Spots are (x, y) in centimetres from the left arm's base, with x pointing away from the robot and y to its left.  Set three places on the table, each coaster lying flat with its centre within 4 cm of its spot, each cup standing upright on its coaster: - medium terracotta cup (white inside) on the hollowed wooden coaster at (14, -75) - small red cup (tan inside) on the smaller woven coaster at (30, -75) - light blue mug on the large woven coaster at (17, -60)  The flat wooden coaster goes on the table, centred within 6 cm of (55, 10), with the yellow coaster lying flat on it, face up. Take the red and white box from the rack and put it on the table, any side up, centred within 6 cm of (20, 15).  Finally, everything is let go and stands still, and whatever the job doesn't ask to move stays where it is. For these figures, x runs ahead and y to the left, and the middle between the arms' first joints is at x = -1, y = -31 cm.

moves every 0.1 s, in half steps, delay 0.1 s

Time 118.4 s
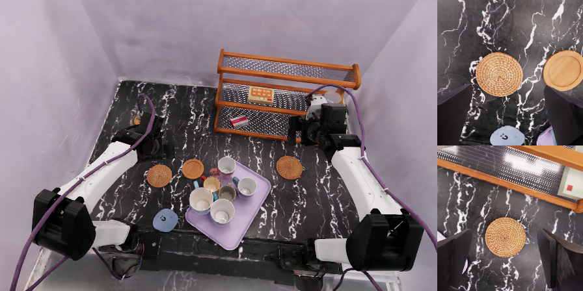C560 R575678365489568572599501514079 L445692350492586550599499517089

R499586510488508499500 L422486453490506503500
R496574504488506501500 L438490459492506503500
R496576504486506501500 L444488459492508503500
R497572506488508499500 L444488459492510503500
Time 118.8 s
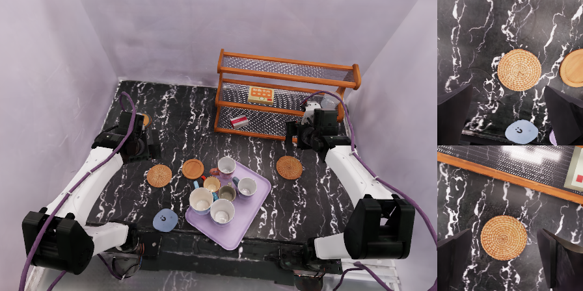C560 R576689365491573568599501511079 L435688346491586551598500519089

R499586508486508499500 L430480456492508501500
R496574502486506499500 L445484465494506501500
R498570500486506499500 L451478468496510500500
R498562502490506499500 L450470474498512500500
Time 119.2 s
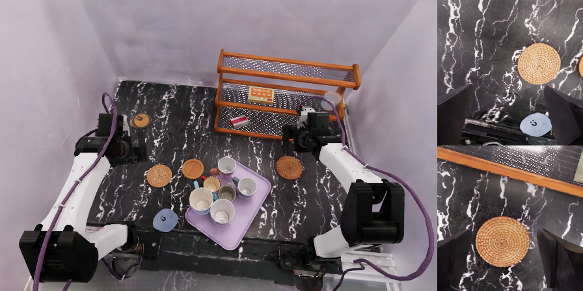C560 R576699366494578563600501508079 L424685342489587549598501521089

R496572502488508499500 L435460473502510500500
R496562498490506501500 L448464480502508500500
R494556495492504501500 L454466478502512500500
R494544495 L454466478500514498500
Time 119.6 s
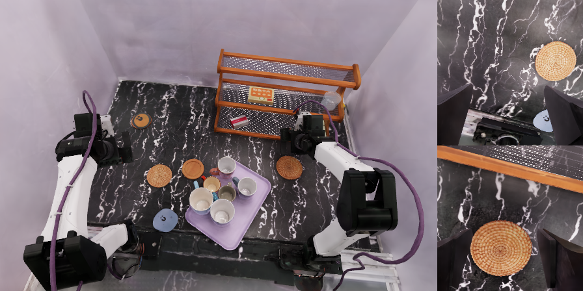C560 R577707367496581559600501505079 L414680339487586549597502522089

R494544499 L440462475502512498500
R494540497 L454470480502510498500
R494530495 L466474483502514498500
R494516495 L473480484500514496500
